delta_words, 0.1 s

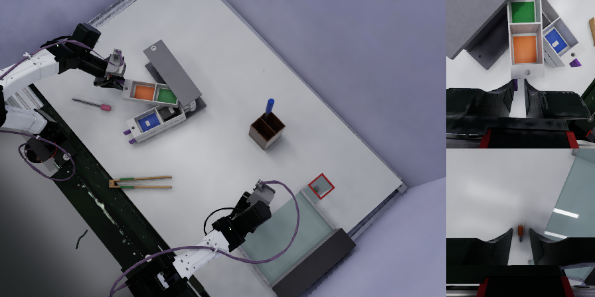R 82 1328 110, 33 81 48, 83 -1 -56, 37. L -328 1260 516, 75 63 -19, -21 -5 -98, 20. Camera 1356, 0 97 23, 100 0 0

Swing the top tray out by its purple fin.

R left 4 down 8 near 3 tipnear 1 tipleft 1 close 1 L left 5 up 4 near 24 tipaway 3 ccw 7 tipleft 1 close 1
